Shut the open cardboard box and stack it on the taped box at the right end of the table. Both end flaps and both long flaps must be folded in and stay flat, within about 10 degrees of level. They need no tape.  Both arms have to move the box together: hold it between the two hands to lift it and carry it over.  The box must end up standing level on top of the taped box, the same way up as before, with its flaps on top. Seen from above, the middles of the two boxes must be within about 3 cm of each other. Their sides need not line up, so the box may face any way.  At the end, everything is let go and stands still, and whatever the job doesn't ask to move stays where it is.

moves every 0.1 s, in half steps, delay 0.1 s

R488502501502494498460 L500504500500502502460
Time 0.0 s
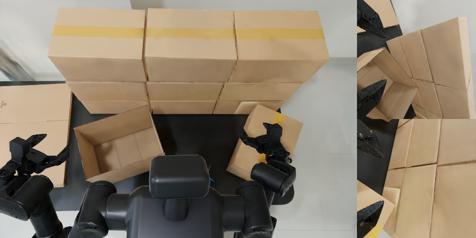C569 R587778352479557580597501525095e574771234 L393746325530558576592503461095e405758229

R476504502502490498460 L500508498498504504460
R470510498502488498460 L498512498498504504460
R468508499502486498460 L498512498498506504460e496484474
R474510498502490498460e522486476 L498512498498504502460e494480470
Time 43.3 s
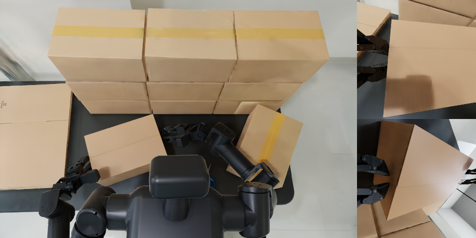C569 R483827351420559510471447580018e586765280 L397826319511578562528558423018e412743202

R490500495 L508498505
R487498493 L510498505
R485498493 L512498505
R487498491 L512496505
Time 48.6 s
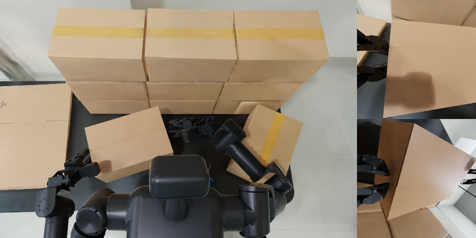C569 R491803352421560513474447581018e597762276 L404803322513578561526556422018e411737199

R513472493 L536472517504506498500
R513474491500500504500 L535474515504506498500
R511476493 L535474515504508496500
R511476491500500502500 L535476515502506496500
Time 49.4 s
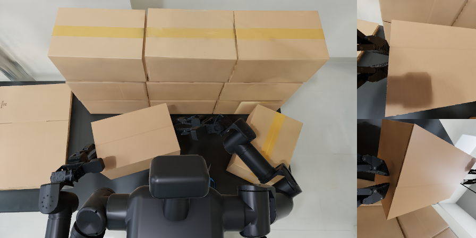C569 R500796353422560516476447582018e603758273 L412796326517577561523557421018e410738201

R515476491500502502500e511496483 L539476515502506496500
R511476491 L537476515504506498500
R511478491 L535478513504508498500
R513478491500500504500 L539478513502508496500
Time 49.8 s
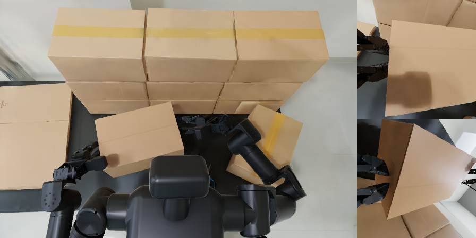C569 R505793353422560518478448582018e606757271 L417793328519577561522557421018e409740202

R515478491 L539478513502508496500
R515478493500500502500 L541476515504508496500
R515476493502500502500 L541478513504506496500
R515476491 L539478513502506496500
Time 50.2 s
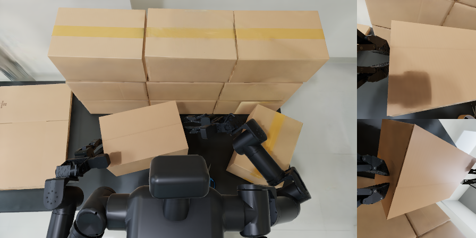C569 R510790354423560519480447583018e609755269 L421790330522577560521557420018e407741204

R511480491500500502500 L537478511502508496500
R511480491 L537478513504508496500
R515480491500500502500 L541480511502506496500
R517480491 L543480511502508496500
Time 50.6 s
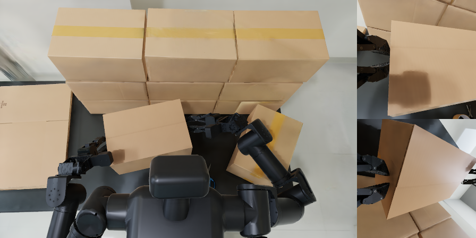C569 R515787354423561521481447583018e612752267 L426787332524576560520557420018e406743207

R515480489500500502500 L541478513504508496500e501522518
R515480489500500502500 L541480511502508496500e505524518
R515480491500500502500 L541480513504506496500
R513482491502500502500 L539480513504508496500
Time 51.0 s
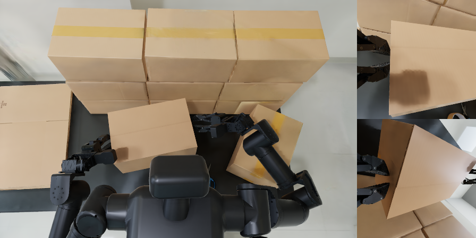C569 R521785354424561523483448583018e615749265 L431785334527576559518557420018e405746210

R511482489502500502500 L539482509502508496500
R513482489 L541482509502508496500
R515480491500500502500 L543480511502508496500
R515482489500502502500e507494481 L543482511502508496500
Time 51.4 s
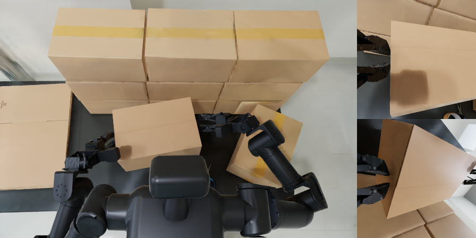C569 R526783354425562525484447584018e618747262 L436783336529575559516557419018e404748214

R515482489e506494479 L541482511504508496500e506522522
R513484487 L543482509502508496500e510524521
R513484489500500502500 L541482509502506496500
R515486489 L543482509504508496500
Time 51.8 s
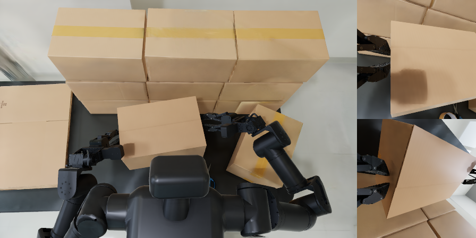C569 R532780354426562527486447584018e620745260 L441781338532575558515556419018e404751218

R513484489500500502500 L543484507504508496500
R513484489 L543484507502508496500
R513484489502500502500 L543484507502508496500
R515484489 L543482509502508496500e508524527
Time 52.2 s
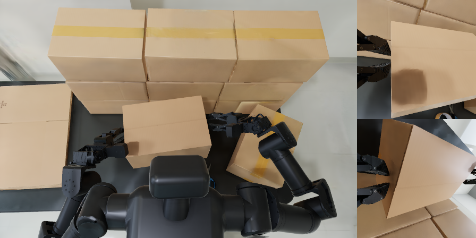C569 R538779354427563529488447584018e622742257 L447779339534574558513557419018e403754223

R513484487500500502500 L543484507502508496500e512526529
R513486487 L541484509502508496500
R511488485500500502500 L541486505502508496500
R511486487 L541486505502508496500
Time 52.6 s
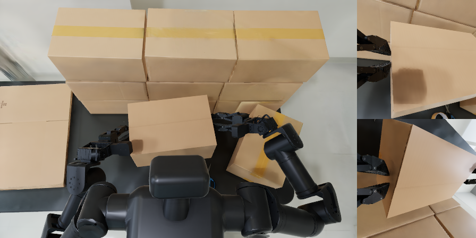C569 R543777354429563531490447584018e623739254 L452777341537574557511557419018e404757228

R513486487500500502500 L543486505502508496500
R515486487 L545486504502508496500e516524529
R513486487500500502500 L543486505502508496500e520526526
R513486489 L545486506502508494500
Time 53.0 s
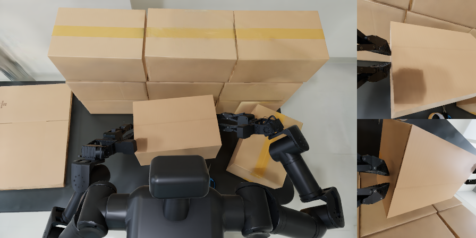C569 R549775353430563533492447585018e624738251 L457775343539573556509557419018e404760233

R511488487500500502500 L541488505502508494500
R511488487 L540488503500508494500
R509488485500500502500 L538490503500506496500
R509488487 L539490505502506496500e520520524
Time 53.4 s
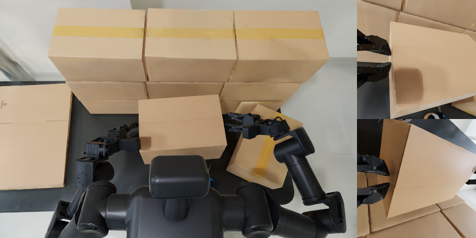C569 R555774353432564535494447585018e624737248 L463774344542572555508557418018e406763238

R505490488500498502500 L536492501500508496500e524518520
R503488490502498502500 L534492501500508496500
R503488490 L534492501502506496500
R501490488500498502500 L532494501500506496500
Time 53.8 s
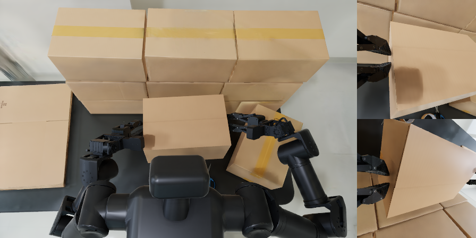C569 R559773353433565536495447585018e624736245 L467773346544572554506557418018e409765242

R499492488 L530494500500506496500
R495490488 L526494500502506496500
R493490491502498504500 L524494498500504496500e519512507
R491492491e493510493 L524496498e521512508
